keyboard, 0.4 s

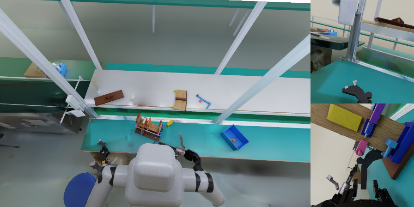R 64 1131 241, -93 0 36, 13 93 34, 32. L -418 1154 208, -26 13 96, 93 -24 29, 14. Camera 1196, 1 87 49, 100 -2 0

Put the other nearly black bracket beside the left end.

R> z2 L> d6 r3 w5 i1 e1 x14
